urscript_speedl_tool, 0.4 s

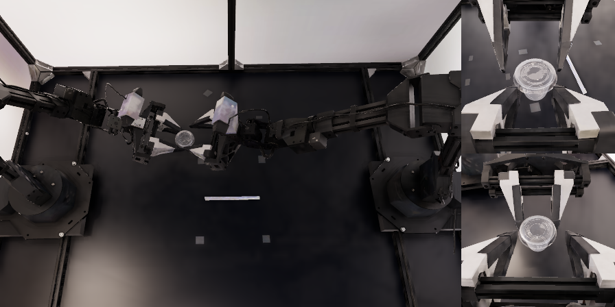R -95 742 365, -91 39 17, 19 2 98, 57. L -119 767 365, 92 35 -17, -17 -1 -98, 32. Camera 881, 0 92 40, 100 0 0

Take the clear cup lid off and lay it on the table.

speedl(in_tool([0.005, 0.001, 0.018, 0.00, 0.01, 0.00]), a=5) # right
rq_move(47) # right
speedl(in_tool([0.000, 0.000, 0.000, 0.00, 0.00, 0.00]), a=5) # left
rq_move(163) # left
